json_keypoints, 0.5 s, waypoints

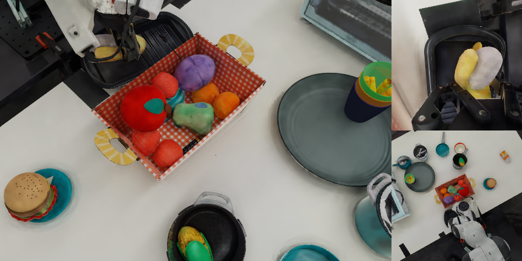R 285 -9 45, -24 7 -97, -93 26 25, 61. Camera 727 -265 563, -30 35 -88, 75 66 1
{"arm": {"points": [314.4, -17.4, 161.0, 323.0, -19.9, 34.6, 247.3, 1.3, 55.1]}}

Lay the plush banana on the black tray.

{"arm": {"points": [320.6, -16.2, 153.9, 335.7, -20.3, 25.2, 244.5, 4.7, 51.0]}}
